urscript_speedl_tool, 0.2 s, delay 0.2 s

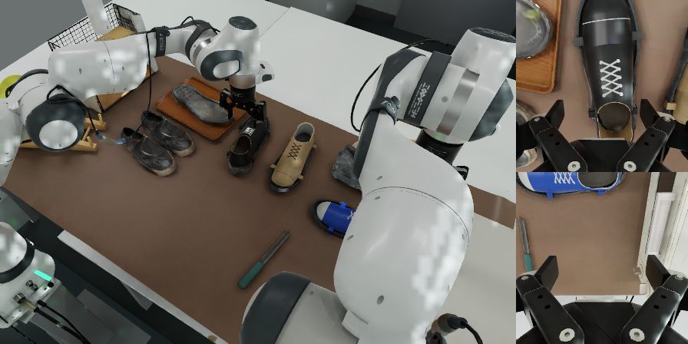R 326 647 431, -7 99 -14, 85 -1 -52, 87. L -43 845 832, -2 100 0, 91 2 -41, 87. Camera 965, 0 80 60, 100 -1 0

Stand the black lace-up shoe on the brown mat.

speedl(in_tool([0.000, 0.000, 0.000, 0.00, 0.00, 0.00]), a=5) # right
rq_move(1) # right
speedl(in_tool([-0.010, 0.018, 0.021, -0.03, 0.00, -0.09]), a=5) # left
rq_move(0) # left
